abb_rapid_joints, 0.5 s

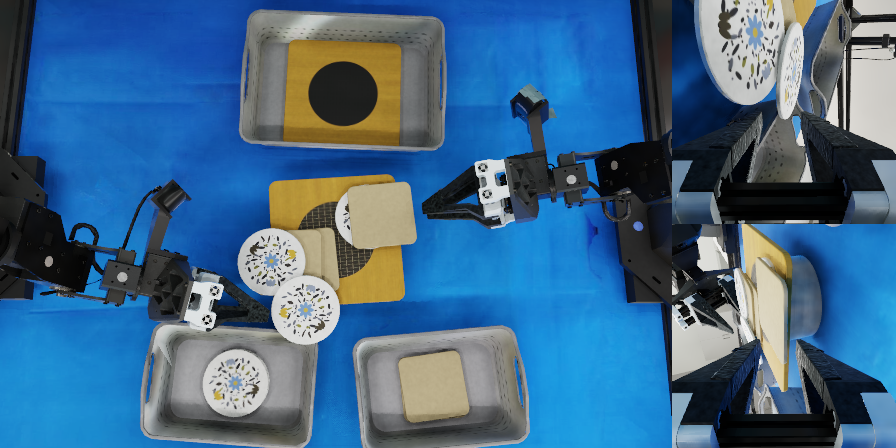R joints -14 6 71 -21 -59 94, 18 -122 78, -9 94 -34, 2 -34 -94, 26. L joints -20 11 62 -11 -50 -79, -105 93 79, -17 -90 -41, -21 -37 90, 28. Camera -156 6 786, 21 -1 -98, 0 -100 1
T_ROB_R: MoveAbsJ [-14.2,5.8,71.2,-21.0,-59.1,94.3], vmax, fine, tool0;
T_ROB_R: g_MoveTo 26.4;
T_ROB_L: MoveAbsJ [-20.3,11.2,62.2,-10.9,-49.7,-78.6], vmax, fine, tool0;
T_ROB_L: g_MoveTo 27.6;

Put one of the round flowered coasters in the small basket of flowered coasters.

T_ROB_R: MoveAbsJ [-14.3,5.9,71.5,-21.2,-58.8,94.4], vmax, fine, tool0;
T_ROB_R: g_MoveTo 27.0;
T_ROB_L: MoveAbsJ [-20.3,12.2,60.7,-11.3,-49.1,-78.4], vmax, fine, tool0;
T_ROB_L: g_MoveTo 27.3;
